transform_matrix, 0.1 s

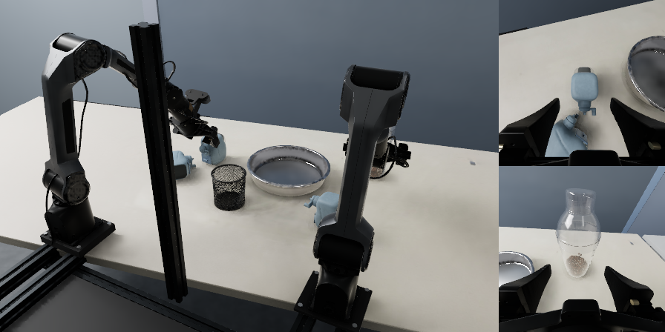R 452 -325 121, 91 3 -42, 3 -100 0, 98. L 409 164 96, 59 -17 -79, -27 -96 0, 91. Camera -594 -331 649, 82 28 -50, 33 -94 0
right matrix: 0.418 0.029 0.908 0.452 0.014 -1.000 0.026 -0.325 0.908 0.002 -0.419 0.121; gripper: 0.098
left matrix: 0.757 -0.270 0.595 0.409 -0.210 -0.963 -0.171 0.164 0.619 0.005 -0.785 0.096; gripper: 0.091

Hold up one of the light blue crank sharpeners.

right gripper: 0.100
left matrix: 0.751 -0.273 0.601 0.431 -0.212 -0.962 -0.171 0.157 0.625 0.001 -0.781 0.068; gripper: 0.090
